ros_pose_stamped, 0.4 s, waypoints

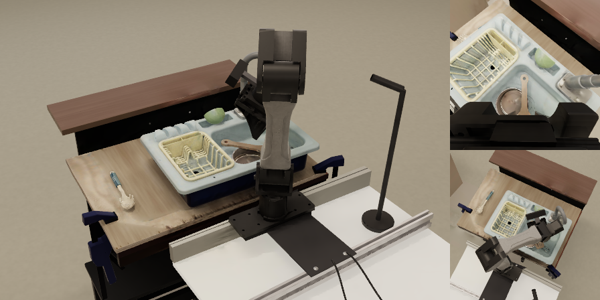R 218 -98 108, 36 32 -87, 68 -73 1, 43. Camera -832 593 911, 72 -40 -57, -49 -87 0
pose: {position: {x: 0.2178, y: -0.0985, z: 0.1079}, orientation: {x: -0.900, y: -0.356, z: -0.235, w: 0.087}}
gripper: {position: 0.0428}

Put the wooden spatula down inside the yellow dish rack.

pose: {position: {x: 0.2327, y: -0.0936, z: 0.0611}, orientation: {x: -0.903, y: -0.356, z: -0.225, w: 0.091}}
gripper: {position: 0.0427}
